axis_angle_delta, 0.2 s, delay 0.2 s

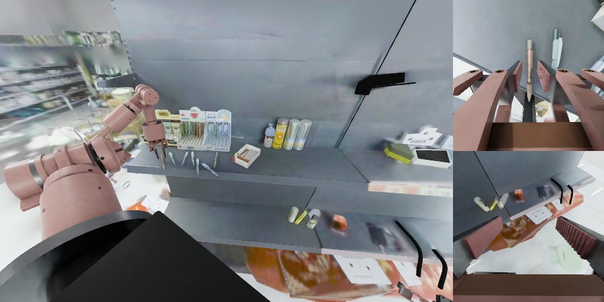R 566 -443 -215, 72 3 -69, 1 -100 -3, 81. L 390 691 34, 0 4 -100, 87 -49 -2, 26. Base. Head 34 34. Camera 48 29 529, 67 46 -58, 57 -82 0

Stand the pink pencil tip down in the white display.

right position: 0.0 0.0 0.0; rotation: -0.63 -0.77 0.09 0.1
left position: 0.2 0.3 -0.6; rotation: -0.91 0.38 0.16 1.1; gripper: 2.4
